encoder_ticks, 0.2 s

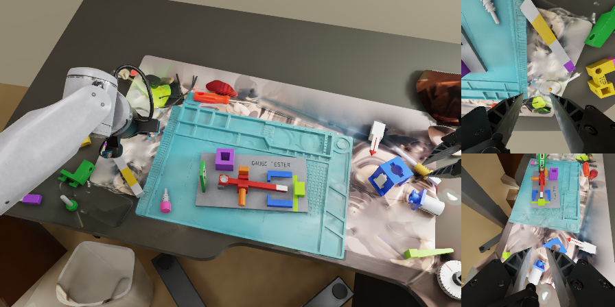R joints 17 -35 -40 -68 49 -10 74, 443 -286 170, -6 50 -86, 99 10 -1, 23. L joints 48 -27 -40 -99 64 -52 -52, 485 315 106, 41 1 -91, -1 100 0, 44. Camera 83 40 790, 47 7 -88, 16 -99 0
2236,1655,1593,1276,2601,1934,2887,23,2596,1745,1593,923,2774,1462,1456,44

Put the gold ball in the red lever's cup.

2236,1655,1593,1276,2601,1934,2887,24,2556,1683,1606,1049,2831,1387,1515,44
